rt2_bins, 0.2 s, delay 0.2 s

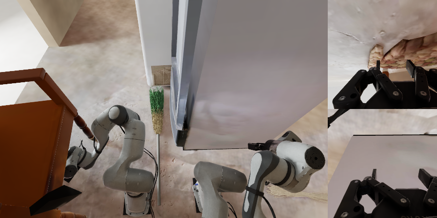R 141 -440 383, 47 0 -88, 1 100 0, 87. L 172 798 53, 32 69 -65, -89 46 6, 58. Camera -176 39 1238, 54 0 -84, -3 -100 -2

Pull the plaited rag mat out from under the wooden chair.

0 128 128 128 128 128 128 0 131 139 124 128 129 128 86
